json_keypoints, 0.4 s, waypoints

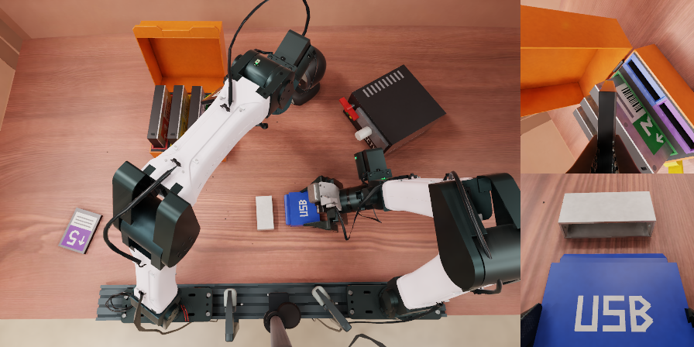R 216 -76 24, -3 84 -54, 100 3 -2, 82. L 435 85 205, 54 42 -73, -60 -42 -68, 9. Camera 58 28 787, 31 1 -95, -1 -100 -2
{"right": {"points": [219.9, -176.7, 89.2, 164.9, -77.2, 25.4, 266.8, -74.4, 23.3]}, "left": {"points": [370.7, 35.1, 292.6, 426.4, 78.9, 194.7, 444.1, 91.2, 214.6]}}

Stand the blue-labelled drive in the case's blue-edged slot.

{"right": {"points": [219.9, -176.5, 89.2, 185.5, -76.5, 25.0, 246.2, -74.8, 23.8]}, "left": {"points": [371.8, 91.6, 318.3, 432.7, 105.9, 215.4, 436.8, 124.2, 222.3]}}
